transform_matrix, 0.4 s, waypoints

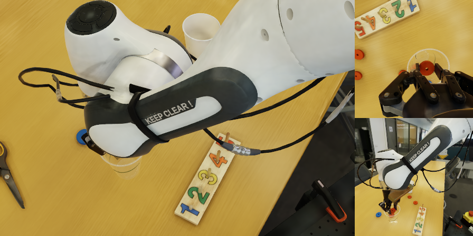R 464 253 105, -2 -1 -100, -10 99 -1, 37. Camera 47 397 872, 45 -29 -84, -55 -84 0
matrix: -0.995 -0.103 -0.016 0.464 -0.103 0.995 -0.009 0.253 0.016 -0.008 -1.000 0.105; gripper: 0.037

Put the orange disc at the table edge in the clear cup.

matrix: -0.995 -0.104 -0.001 0.465 -0.104 0.995 -0.001 0.254 0.001 -0.001 -1.000 0.084; gripper: 0.000
